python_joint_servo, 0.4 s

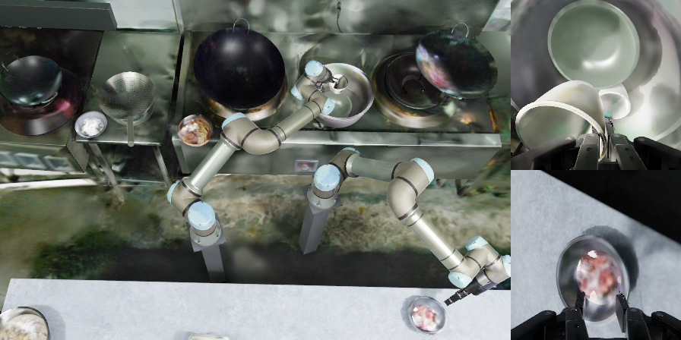R joints -65 -42 58 -95 -126 19, -681 -606 115, -10 58 -81, 15 -79 -59, 36. L joints 24 -31 35 -132 -89 -17, 530 -553 206, 27 -54 -80, 76 62 -16, 8. Camera -858 336 2160, 45 -15 -88, -32 -95 0
right.servo_j([-1.129, -0.740, 1.016, -1.655, -2.191, 0.338])
right.gripper.move(0.036)
left.servo_j([0.411, -0.537, 0.603, -2.297, -1.551, -0.302])
left.gripper.move(0.008)

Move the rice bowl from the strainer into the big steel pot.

left.servo_j([0.403, -0.523, 0.595, -2.297, -1.547, -0.309])
left.gripper.move(0.000)
